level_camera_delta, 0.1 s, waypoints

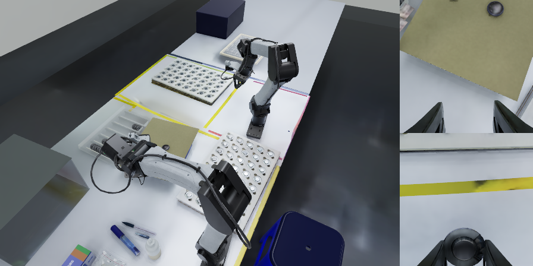R 197 785 1085, -22 97 13, 54 1 84, 31. L -187 701 509, -6 80 60, 99 -1 11, 42. Camera 888, 0 73 69, 100 0 0

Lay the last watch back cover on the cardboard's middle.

R501497501500501499494 L500500500500500500499
